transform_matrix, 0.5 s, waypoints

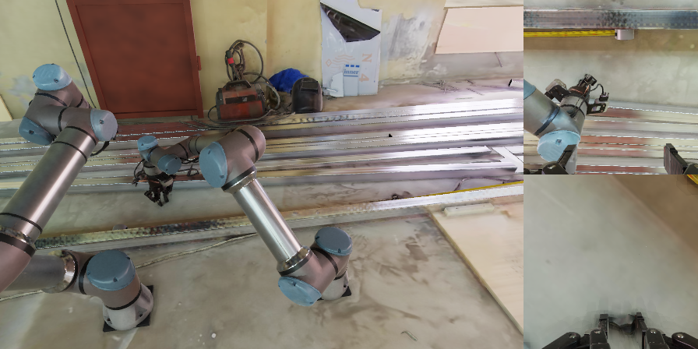R 491 263 13, 0 0 -100, -67 74 0, 30. L 378 383 420, 48 -2 -88, 1 100 -2, 88. Camera -620 -10 1003, 77 -12 -62, -15 -99 0
right matrix: -0.740 -0.672 -0.003 0.491 -0.672 0.740 -0.003 0.263 0.004 0.000 -1.000 0.013; gripper: 0.030
left matrix: -0.879 0.010 0.477 0.378 0.000 1.000 -0.022 0.383 -0.477 -0.019 -0.879 0.420; gripper: 0.088

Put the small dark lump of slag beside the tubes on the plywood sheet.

right matrix: -0.740 -0.672 0.000 0.488 -0.672 0.740 0.000 0.256 0.000 -0.001 -1.000 0.096; gripper: 0.000
